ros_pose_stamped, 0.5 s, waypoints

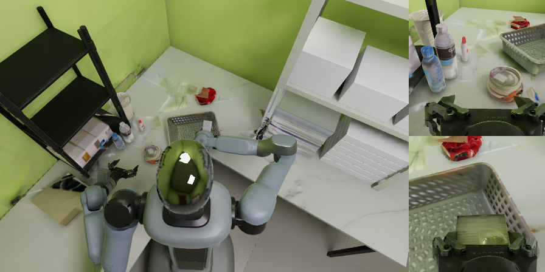R 532 -56 41, 57 -6 -82, -10 -99 0, 85. L 303 340 113, 79 -19 -59, -23 -97 0, 103. Camera -179 -41 1287, 49 0 -87, 5 -100 2
right_pose: {position: {x: 0.5321, y: -0.0561, z: 0.0405}, orientation: {x: 0.953, y: -0.051, z: 0.298, w: 0.014}}
right_gripper: {position: 0.0849}
left_pose: {position: {x: 0.3027, y: 0.3397, z: 0.1125}, orientation: {x: 0.885, y: -0.105, z: 0.450, w: 0.054}}
left_gripper: {position: 0.1032}

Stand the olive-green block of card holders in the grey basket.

right_pose: {position: {x: 0.5295, y: -0.0554, z: 0.0484}, orientation: {x: 0.953, y: -0.054, z: 0.298, w: 0.015}}
right_gripper: {position: 0.0968}
left_pose: {position: {x: 0.3059, y: 0.3374, z: 0.1132}, orientation: {x: 0.885, y: -0.114, z: 0.447, w: 0.060}}
